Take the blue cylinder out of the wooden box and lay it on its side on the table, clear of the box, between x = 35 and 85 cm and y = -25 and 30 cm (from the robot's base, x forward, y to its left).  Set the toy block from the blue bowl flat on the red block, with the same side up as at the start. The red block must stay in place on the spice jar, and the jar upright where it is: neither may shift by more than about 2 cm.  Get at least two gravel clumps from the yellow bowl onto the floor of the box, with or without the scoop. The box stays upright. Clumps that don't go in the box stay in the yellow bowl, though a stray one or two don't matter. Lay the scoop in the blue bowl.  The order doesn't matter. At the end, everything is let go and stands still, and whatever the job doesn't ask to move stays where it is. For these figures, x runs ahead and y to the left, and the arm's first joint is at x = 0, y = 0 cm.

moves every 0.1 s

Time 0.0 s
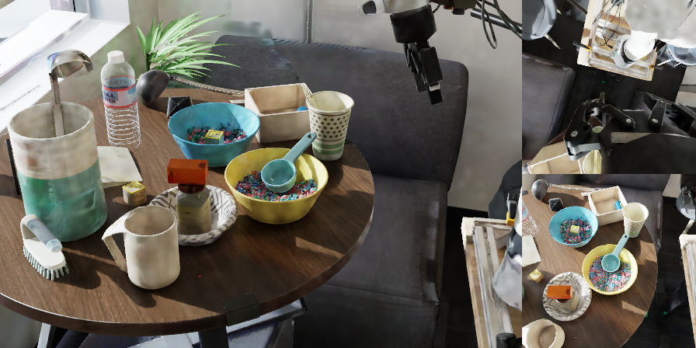C532 R578649549530594483505480402088e668577518

R495498505499496500460
R489496511498491500460
R480493520496484500460
R472489529495479500460
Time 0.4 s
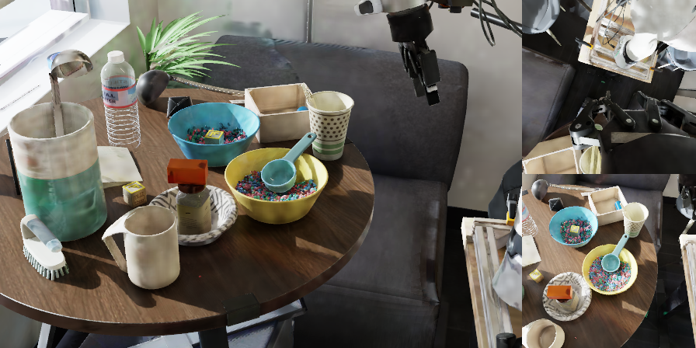C532 R576649551530594483514478403058e665575520

R466487534495476499470
R462487537495474499481
R461488536495473498491
R461488536495473498500
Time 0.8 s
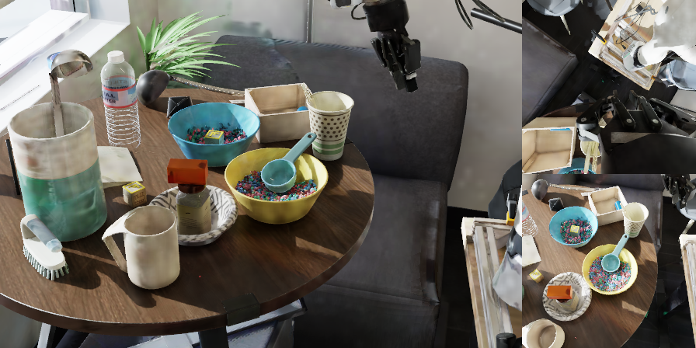C532 R568647558533593485534473410033e655571525

R462490534494473498500
R462490534494473498500
R463492532494472498500
R463492531495472498500
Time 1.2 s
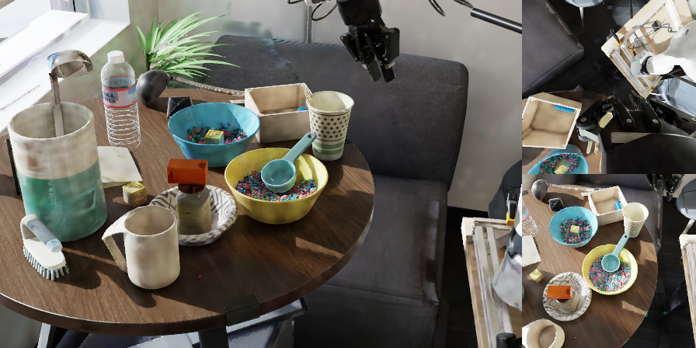C532 R557646567536592489559468426033e640568528

R463494530495473498500
R463495529495473499500
R461497529495473499500
R460499528495473499500
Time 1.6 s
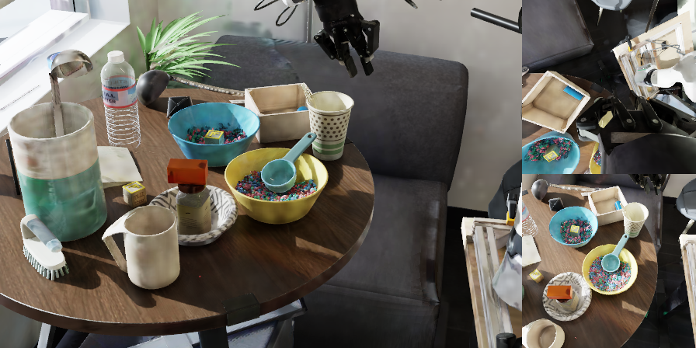C532 R549646572538592492574464443033e630568529

R458502527495472499500
R457504526495472499500
R457506525495473499500
R456507523495473499500
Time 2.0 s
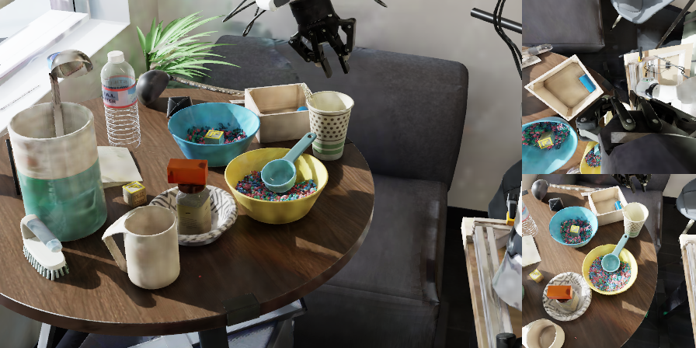C532 R538648578540592497586462467033e617569529

R456509521495473500500
R457510518495474500500
R467507513496481500500
R470506510496484500500
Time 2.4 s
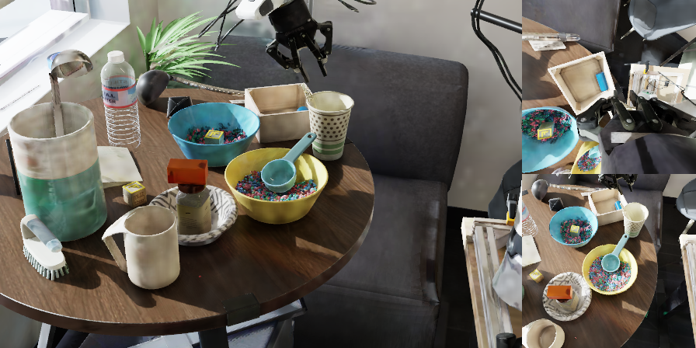C532 R527653583540591504591460493033e606571529

R473505508496485500500
R474505507496486501500
R476504505496488501500
R480503504496491501500
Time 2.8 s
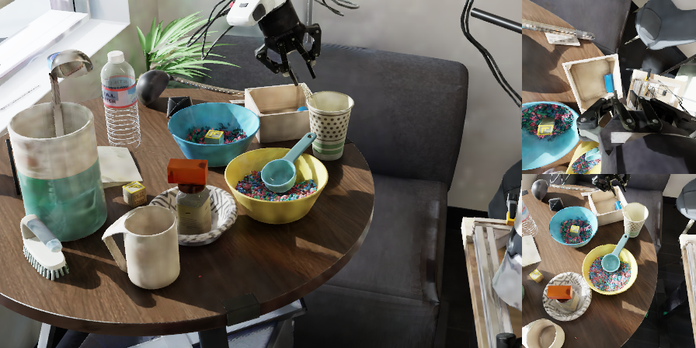C532 R523655585540591507591459505033e601573529

R483502503496493501500
R484502502497493501500
R484502503497493501500
R484502502497493501500
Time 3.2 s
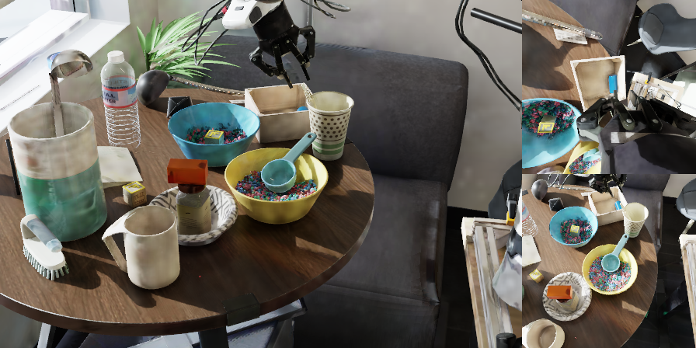C532 R520656586540591508591459512033e598574529

R484502502497493501500
R486501501497495501500
R488500501497497502500
R490499501498498502500
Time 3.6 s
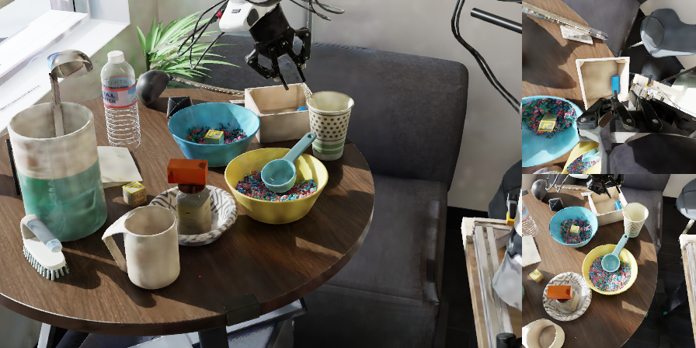C532 R518657586540591509590459516033e596575529

R492498501
R493497501
R493497501
R494498501
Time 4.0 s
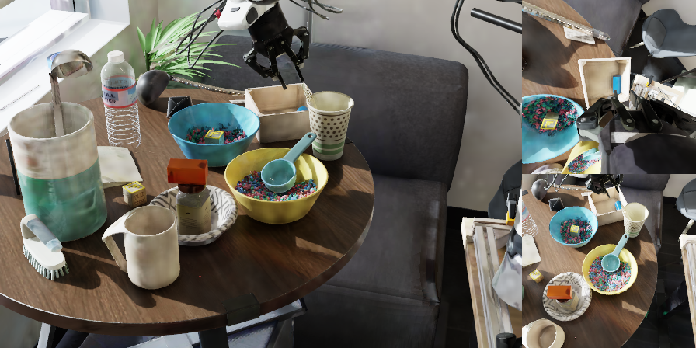C532 R517657586539592508590461517033e596575529

R496499501
R498500500
hold
hold
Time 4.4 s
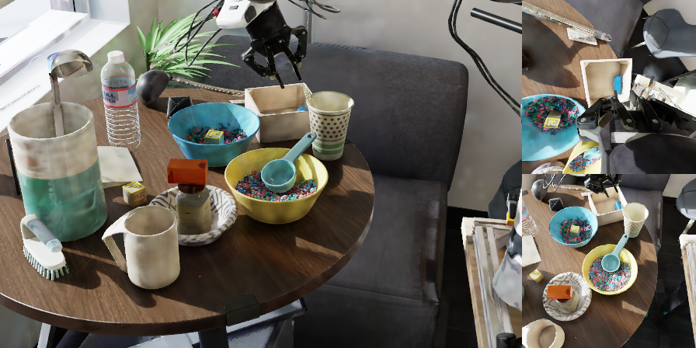C532 R516657586538592508590461518033e595575529

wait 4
R505510499500499498500
R509521499500498497500
R513532499501497496500
R515537500501496496500
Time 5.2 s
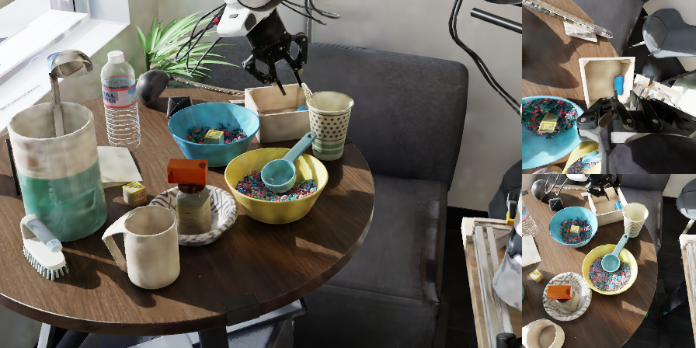C532 R517662585540591507589459519033e594576529

R515534501502496496500
R515528503502496497500
R514522504502497498500
R513518504502497499500
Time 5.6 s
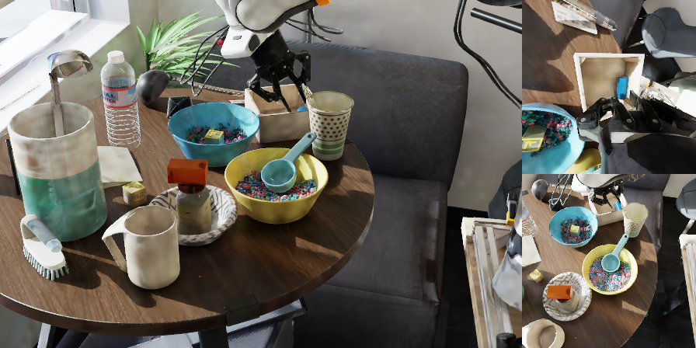C532 R519670585543590508588456521034e593576529

R511515504502497500500
R510513504503497500500
R510512503503498500500
R509509503503498500500
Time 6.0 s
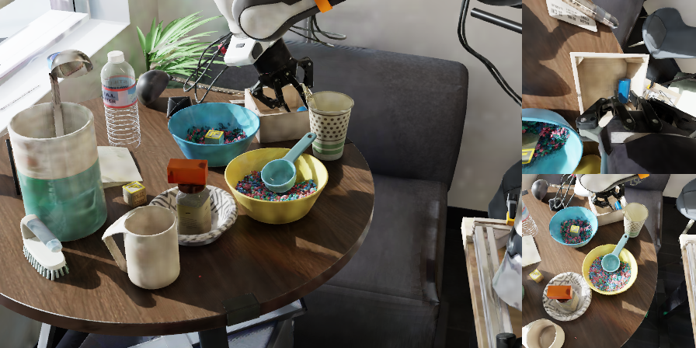C532 R521674586543590508587456521034e593576529

R508509502502498500500
R507509502502498500500
R507509502502498500500
R506507502502498500500
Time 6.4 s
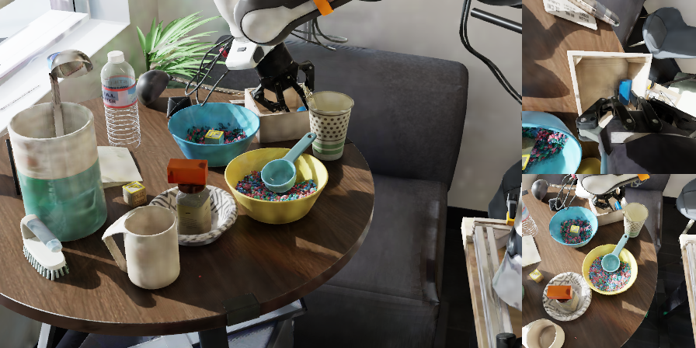C532 R521675586543590508587456521034e593576529

R506506502503498500500
R505504502503498500500
R505504502503498500500
R505504502
R505504502
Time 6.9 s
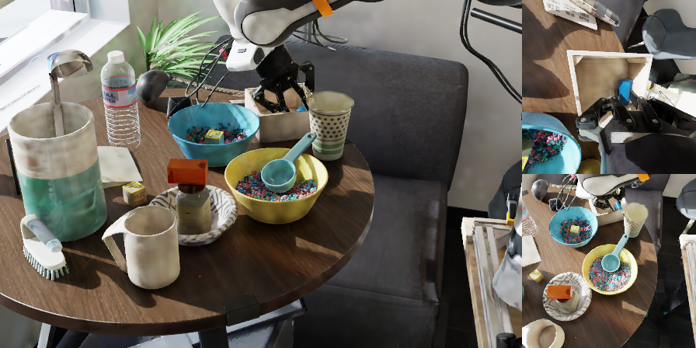C532 R521676586543590509587456522034e593576529

R505504502
R505504500
R500501499500500504500
R496499497499501507500
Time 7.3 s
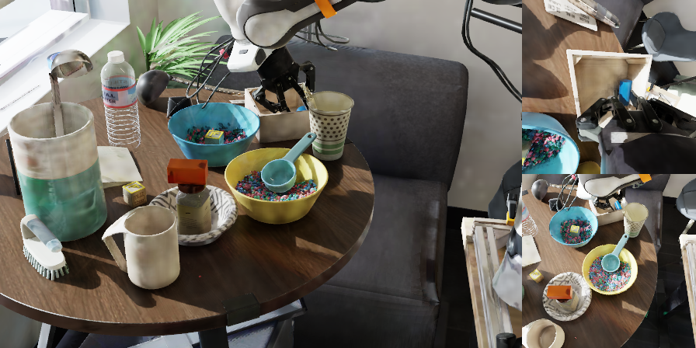C532 R521676587542590511587456523034e594576529

R490498496498501511500
R486497494497501514500
R490492492495502514513
R495487491495502513513
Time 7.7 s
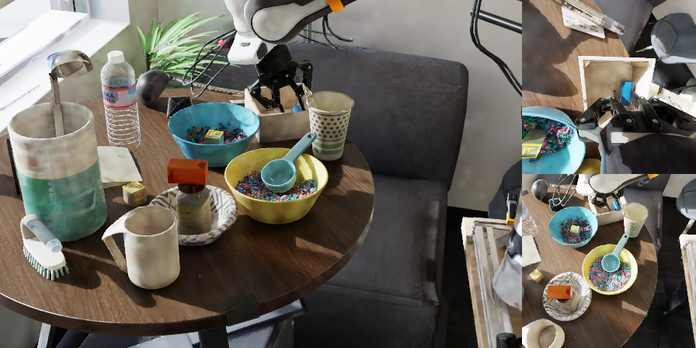C532 R518675587532594510591466523041e598574529

R503491493495501509510
R508496493496501507500
R509504493496501504500
R507508493496500503500
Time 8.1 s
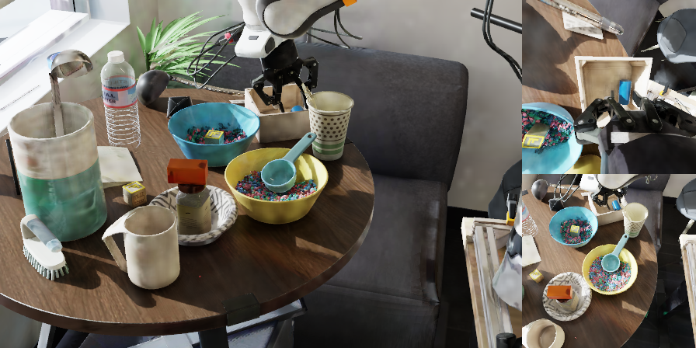C532 R519674587527596509593472523047e603572530

R505507494497500502500
R502507494497500502500
R501506495497501502500
R501506495497501501500
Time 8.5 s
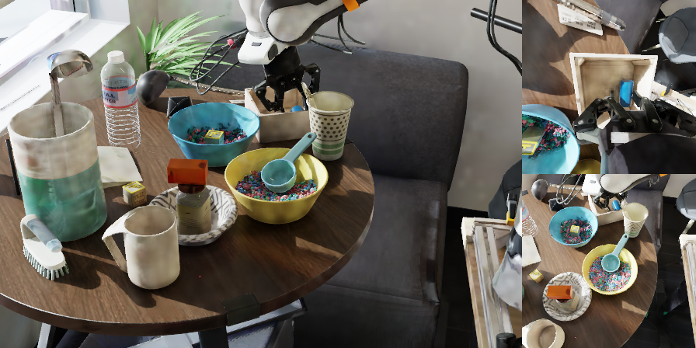C532 R520677587526596509593472523047e603572530

R501506495497501501500
R500504496497501501500
R499502496497501501500
R498500496497501501500
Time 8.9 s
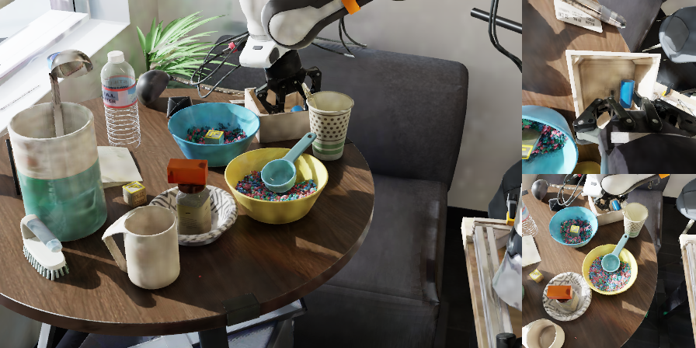C532 R520679586526596509593472523047e603572530

R498499497497501501500
R498499497497501501500
R498499497497501501500
R498499498
hold
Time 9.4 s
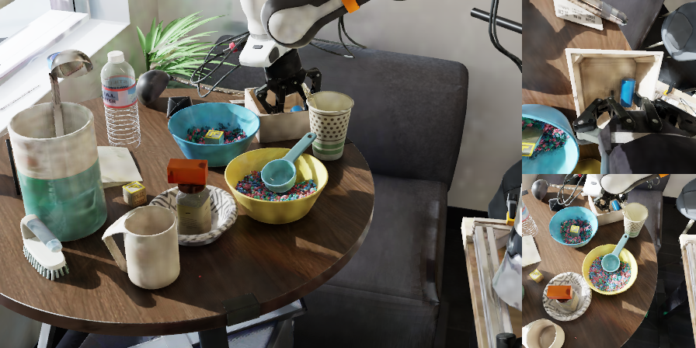C532 R520679585525597506594474523047e603572530

hold
R499498501
R499498501
R500498501
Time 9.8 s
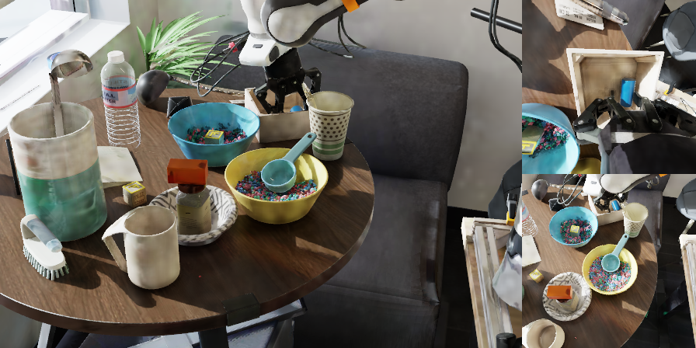C532 R520679585525597506594474523047e603572530

hold
hold
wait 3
R501500499500500499460
R501500499500500499460
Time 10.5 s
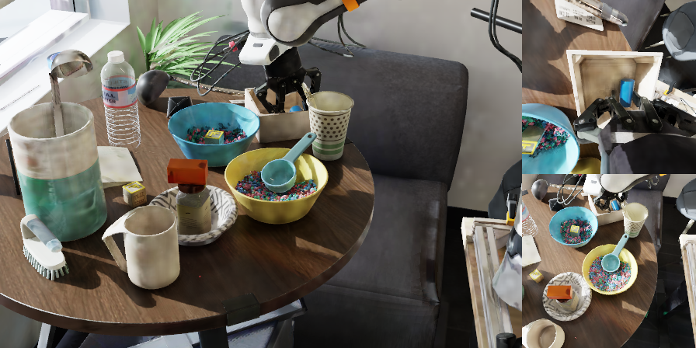C532 R520679586525597506594474523038e603572530

R500500500500500500460
R499500500501500500466
R499500500501500500471
R499500500501500500471
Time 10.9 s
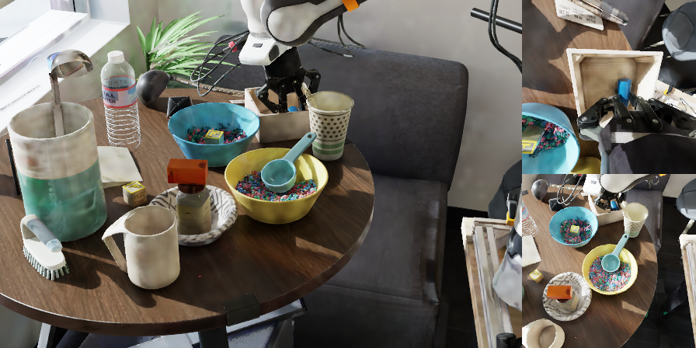C532 R520679585525597506594474523029e603572530

R500500501501500500471
hold
hold
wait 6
R498488500
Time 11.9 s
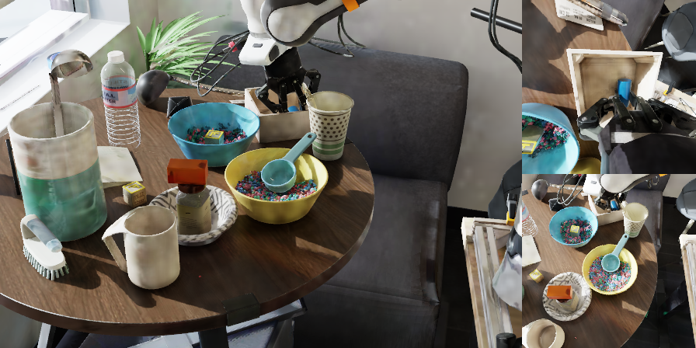C532 R520678586525597506594474523029e603572530

R497475499
R495453498499500501490
R494435497499500502490
R483430499498501504490
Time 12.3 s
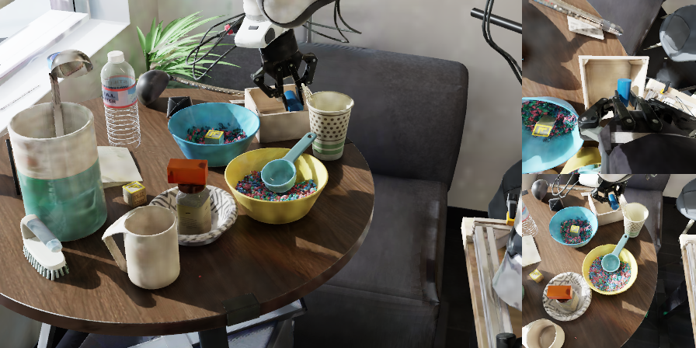C532 R518670586525597507594474523029e604572530

R473433501498500506490
R463456504497500507490
R455479504495500508490
R450496506495500507490
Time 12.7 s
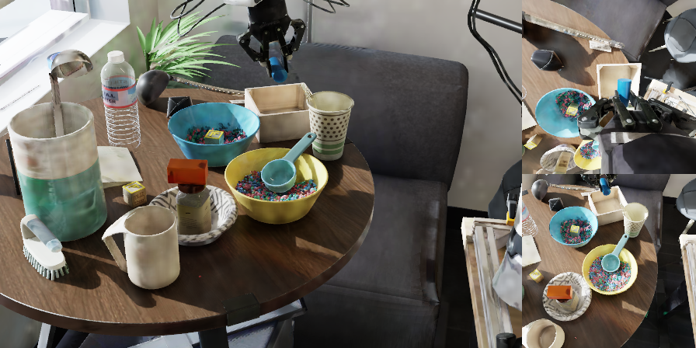C532 R508652587516598507596483521029e603572530

R462505507495499504490
R459507511496499505490
R455506512496499506490
R448503514496499508490
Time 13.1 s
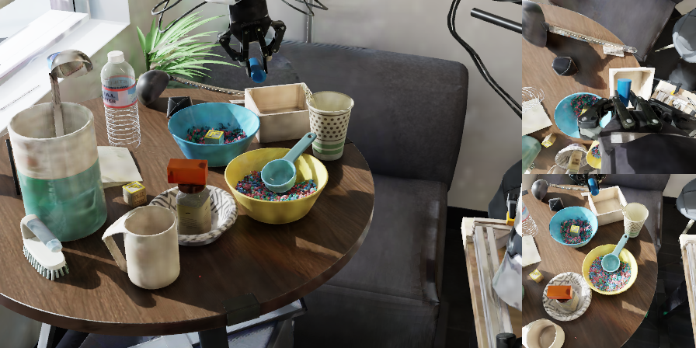C532 R497653589512599505597487521029e595576530

R458502511496499507490
R456505512496499508490
R453509511496499509490
R449510512496499510490
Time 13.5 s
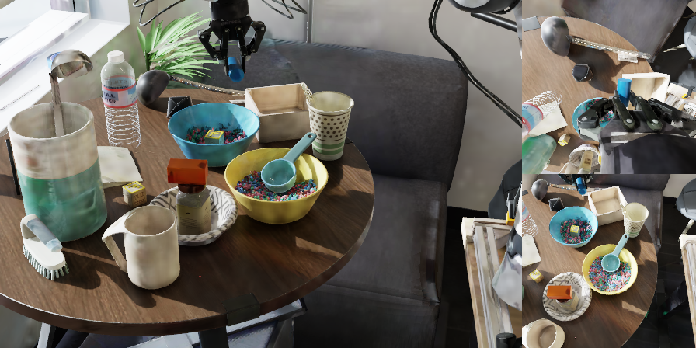C532 R486655592506600503598494520029e587580532

R459523509496499507490
R469536505497499505490
R479538502497499503490
R486539499497499503490
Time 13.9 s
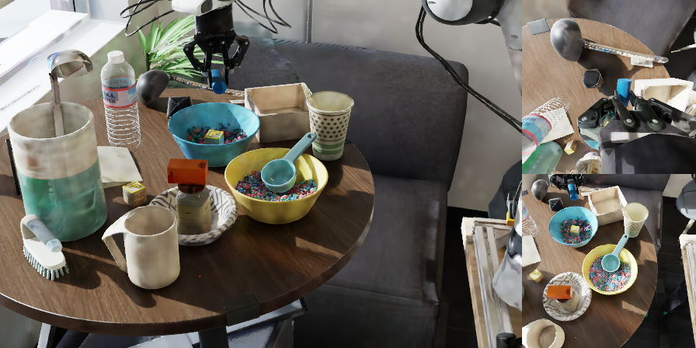C532 R478663593503600503598496520029e581585533

R492535497497499503490
R496531496496499504490
R498524495496499504490
R499520495496500504490
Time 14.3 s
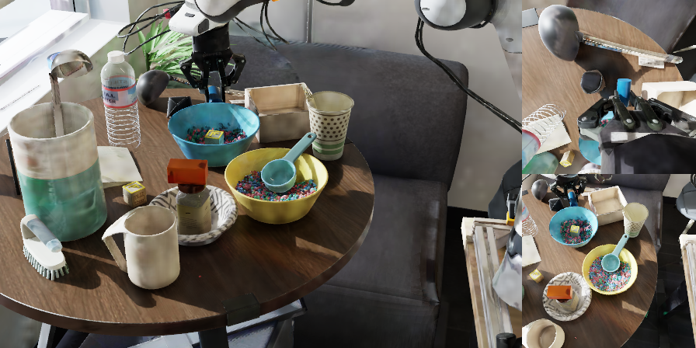C532 R477672593503600503598496521029e579586533

R500517495496499503490
R499516495496499503490
R499512496496500503490
R498512497496500503490
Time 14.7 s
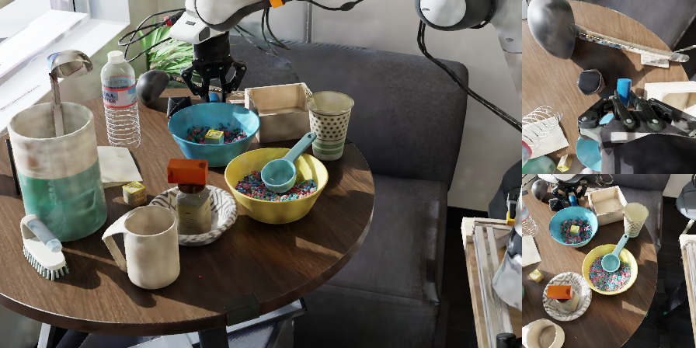C532 R477675592503600503598496521029e578587533

R498512497496500503490
R498513497496500504490
R498514497496500504490
R499513497496499503490
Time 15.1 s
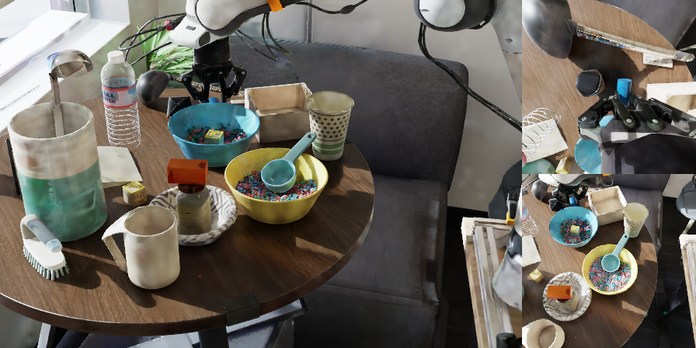C532 R477678592503600503598497521029e578587533

R499509497497499503490
R498506497497499503490
R498505497497499503490
R499504498497499503490
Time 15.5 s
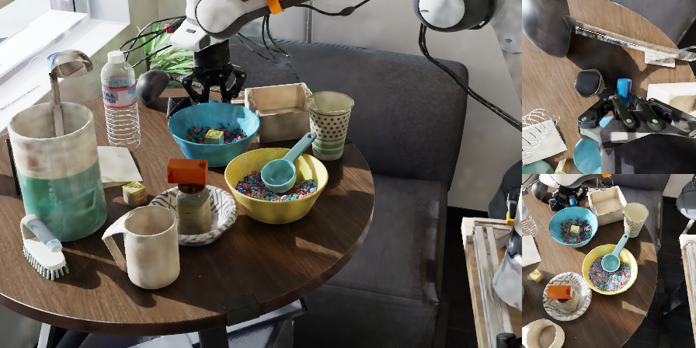C532 R477679592503600503598497521029e578587533

R499504498497500503490
R500503498497500503490
R501501498497500502490
R501499498
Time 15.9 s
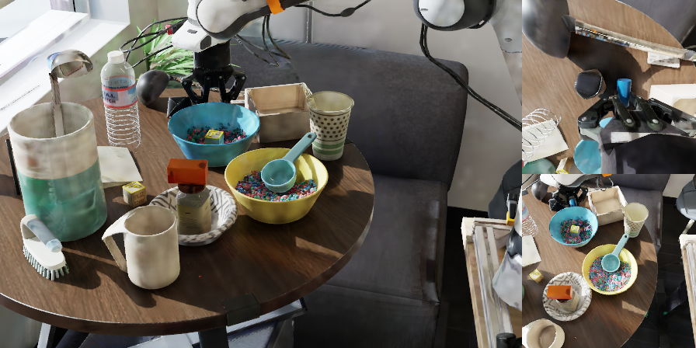C532 R476680592501600501598499521029e578587534

R502499498
R502499498
R502500498
R501500498
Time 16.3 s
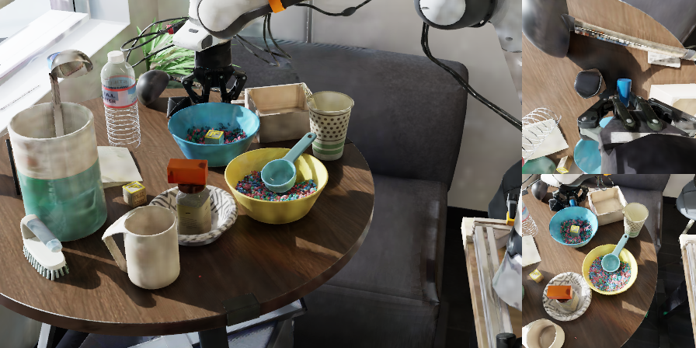C532 R477680592500600500598500521029e579587534

hold
hold
hold
hold
R500500500500500500517
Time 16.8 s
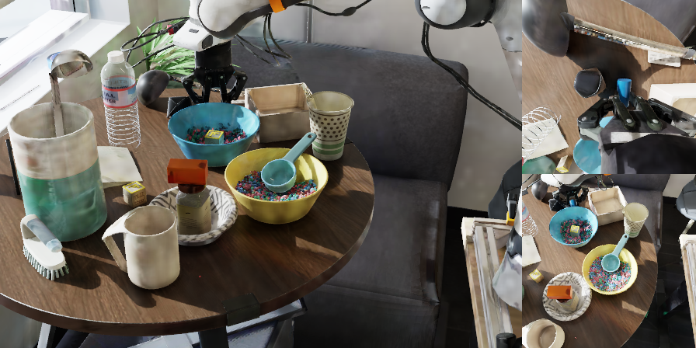C532 R477680592500600500598500521029e579587534

R500500500500500500517
R500500500500500500517
R500499500500500500510
hold
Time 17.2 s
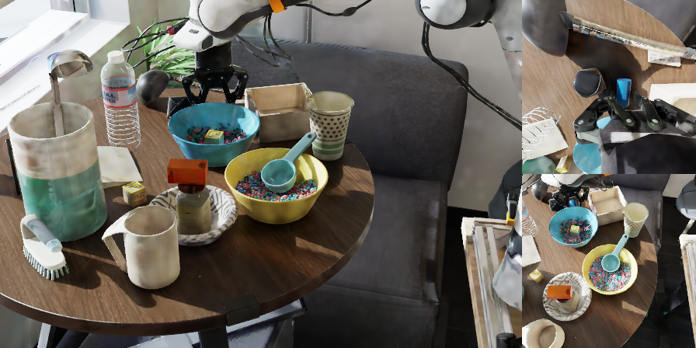C532 R477680591500600500598500521046e579587534

hold
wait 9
R500487500
R500474500500501500500
R500452500500503500500
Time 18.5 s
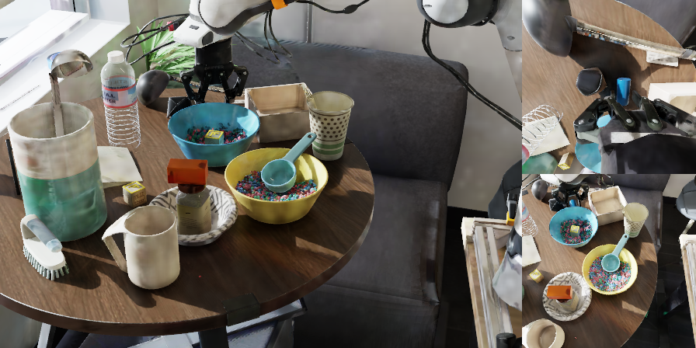C532 R477678591499600500598501521045e579586534

R501435500500504499500
R502436490501509498506
R503445480502514498506
R503469468502518497505
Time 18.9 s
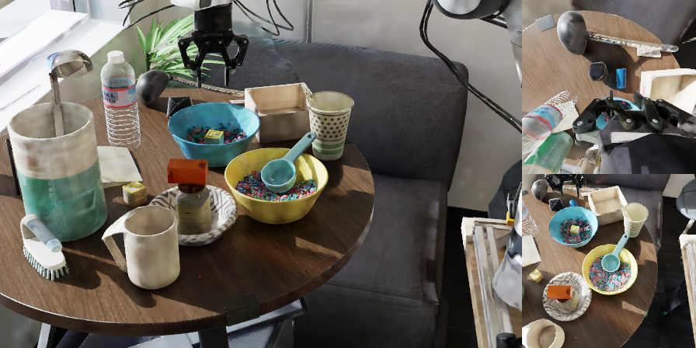C532 R476659586497600497599503514051e584582533

R504489460503520496500
R505502461503519496500
R508508462503519496500
R509508466503518497500
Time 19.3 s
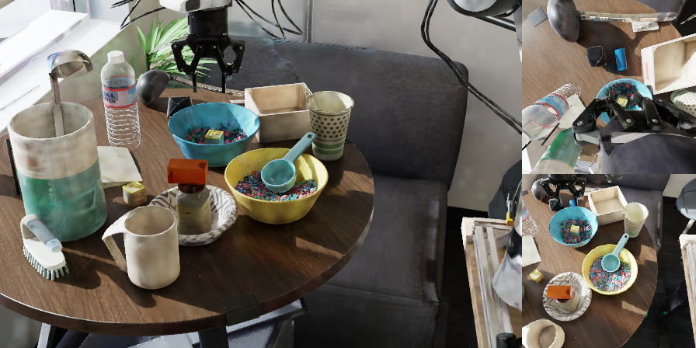C532 R475657573499600497600501497052e586580529

R508506472503516498500
R507504478503514499500
R506503485504511500500
R506503489504510500500
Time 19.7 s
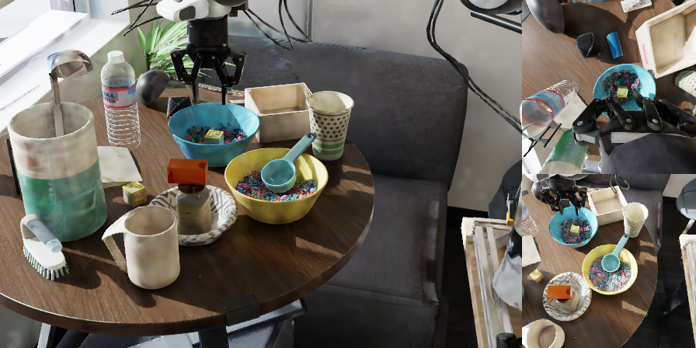C532 R476658565500600497599500485052e589578526

R505503491504508500500
R504503492504507500500
R504502494504507500500
R503502494504506499500
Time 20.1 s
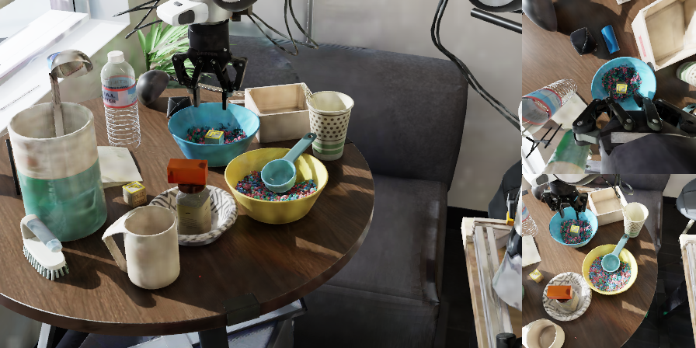C532 R477659561500600497598500479052e590577526

R503502495504506499500
R502502495504506500500
R502502497504505500500
R503501500504504500500
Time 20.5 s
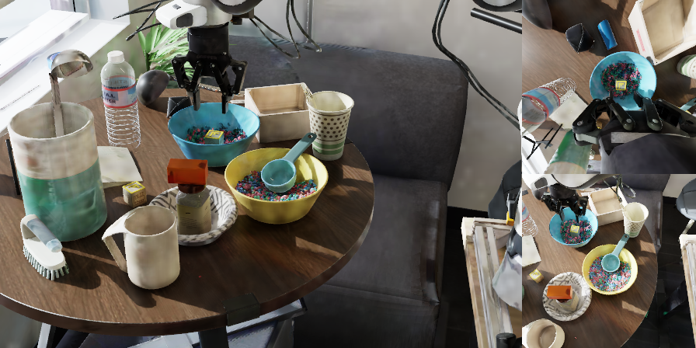C532 R477659558500600497597499476052e591577525

R503501503504503500500
R502500504504502500500
R502500505504502500500
R502501505504502500500
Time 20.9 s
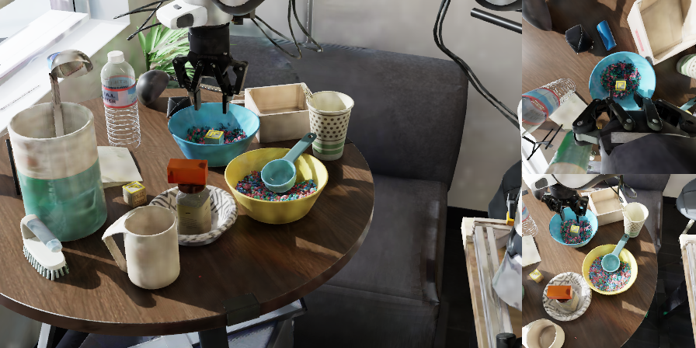C532 R477659559500600498597500475052e591577525

R501501503503502500500
hold
hold
hold
